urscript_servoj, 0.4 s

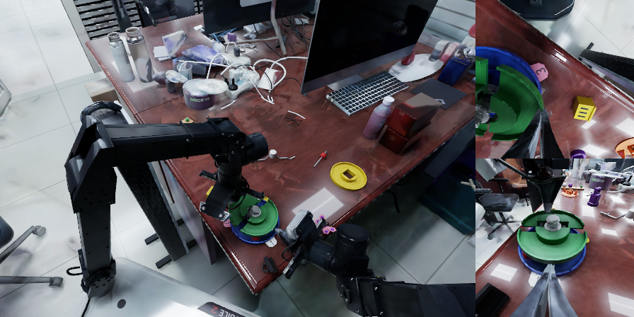R joints 22 92 20 43 -44 -21, 259 -62 40, 31 89 -34, 95 -33 0, 0. L joints -36 108 87 -66 -1 150, 298 89 55, 0 -1 -100, 9 100 -1, 3. Camera -43 -61 654, 61 24 -75, 36 -93 0
servoj([0.3918, 1.5980, 0.3571, 0.7567, -0.7645, -0.3728]) # right
rq_move(255) # right
servoj([-0.6315, 1.8812, 1.5205, -1.1590, -0.0228, 2.6107]) # left
rq_move(247) # left

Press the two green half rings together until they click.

servoj([0.4081, 1.6073, 0.3728, 0.7619, -0.7402, -0.3520]) # right
servoj([-0.6306, 1.8863, 1.5157, -1.1556, -0.0250, 2.6066]) # left
rq_move(255) # left
